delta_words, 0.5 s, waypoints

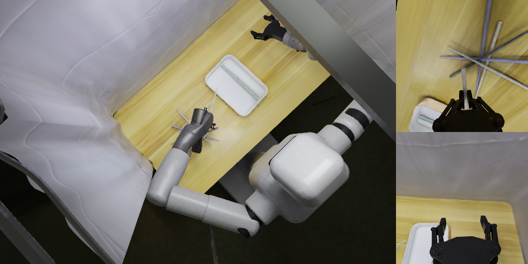R 249 1125 470, -61 58 54, 65 -2 76, 72. L 51 1368 86, 16 99 -5, -96 16 24, 7. Camera 1457, 0 100 4, 100 0 0

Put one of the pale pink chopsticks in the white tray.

R tipaway 0 L right 110 up 2 away 95 tipaway 1 ccw 33 tipright 5 close 7
